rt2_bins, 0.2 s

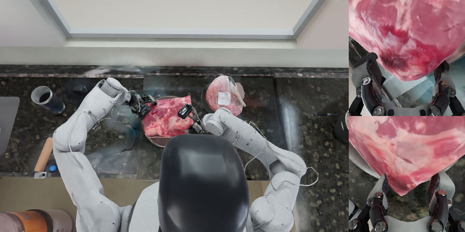R 411 -42 87, 19 43 -88, 78 -61 -13, 72. L 505 171 90, -5 -65 -76, -61 62 -50, 91. Camera 68 30 1164, 35 1 -94, 1 -100 -1

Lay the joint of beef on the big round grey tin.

0 128 127 127 127 129 127 109 128 128 128 128 128 128 73
